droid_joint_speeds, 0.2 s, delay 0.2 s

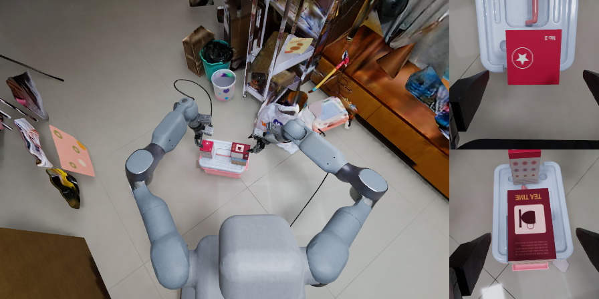R joints 12 45 -54 81 44 -28 -49, 568 -64 389, 14 63 -76, 98 -21 1, 81. L joints -26 -62 73 -51 -19 9 77, 618 171 346, -5 -17 -98, -98 22 1, 86. Camera 32 57 1492, 42 0 -91, -2 -100 -1

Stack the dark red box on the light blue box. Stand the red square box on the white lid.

[0.01, 0.00, 0.01, 0.01, 0.00, 0.00, 0.00, 0.20, 0.00, 0.00, 0.00, 0.00, 0.00, 0.00, 0.00, 0.14]
